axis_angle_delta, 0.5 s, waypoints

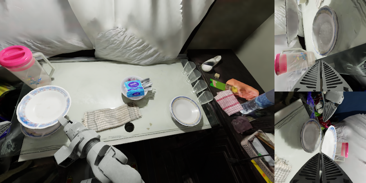R 426 109 164, 65 61 -46, 31 34 89, 3. L 462 377 86, 78 -37 -50, -45 21 -87, 3. Base. Camera 222 -117 729, 47 -21 -86, -18 -97 14

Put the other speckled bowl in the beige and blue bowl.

right position: 5.5 -15.2 5.0; rotation: 0.39 -0.18 -0.90 14.9; gripper: 0.0
left position: 0.0 0.0 0.0; rotation: 0.00 0.19 -0.98 0.1; gripper: 0.3
base: 0.0 0.0 0.0
